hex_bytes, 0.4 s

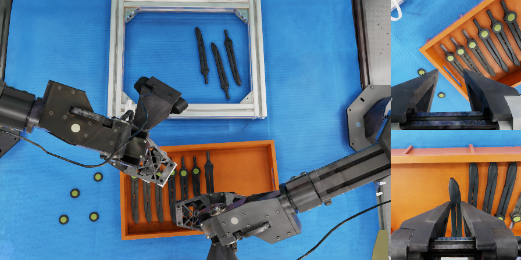R 68 731 -14, 0 99 11, -100 1 -6, 12. L -81 660 74, 2 100 0, 86 -2 -51, 30. Camera 787, 4 98 19, 100 -4 0

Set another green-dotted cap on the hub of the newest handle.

809810880800800800FFF69E7227F17CD8EFB86856
